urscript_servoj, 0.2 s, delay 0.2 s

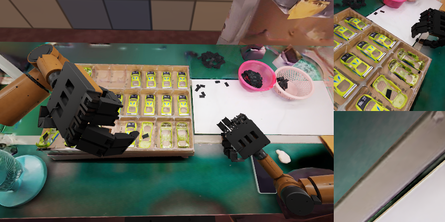R joints 105 -61 13 95 87 66 97, 406 -267 21, 36 0 -93, -93 -3 -36, 42, tips -97 -77 146, -98 -118 151, -74 -136 149, -37 -90 43, -19 -109 34. L joints -143 -57 -48 65 -159 -99 -58, 305 167 357, 1 -49 -87, -26 -84 47, 67, tips -95 70 152, -115 139 154, -91 159 152, -37 90 43, -19 109 34. Camera 180 44 776, 41 -4 -91, -3 -100 3
servoj([1.8350, -1.0648, 0.2210, 1.6503, 1.5251, 1.1601, 1.6951]) # right
rq_move(184) # right
set_thumb([-0.097, -0.077, 0.146]) # right
set_index([-0.098, -0.118, 0.151]) # right
set_middle([-0.074, -0.136, 0.149]) # right
set_ring([-0.037, -0.090, 0.043]) # right
set_little([-0.019, -0.109, 0.034]) # right
servoj([-2.4930, -0.9878, -0.8410, 1.1354, -2.7777, -1.7352, -1.0112]) # left
rq_move(142) # left
set_thumb([-0.095, 0.070, 0.152]) # left
set_index([-0.115, 0.139, 0.154]) # left
set_middle([-0.091, 0.159, 0.152]) # left
set_ring([-0.037, 0.090, 0.043]) # left
set_little([-0.019, 0.109, 0.034]) # left

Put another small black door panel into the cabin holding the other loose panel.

servoj([1.8435, -1.0687, 0.2182, 1.6289, 1.5245, 1.1600, 1.7129]) # right
rq_move(186) # right
set_thumb([-0.097, -0.078, 0.146]) # right
set_middle([-0.075, -0.136, 0.149]) # right
set_little([-0.019, -0.109, 0.035]) # right
rq_move(143) # left
set_thumb([-0.095, 0.071, 0.152]) # left
set_index([-0.115, 0.140, 0.154]) # left
set_ring([-0.037, 0.091, 0.043]) # left
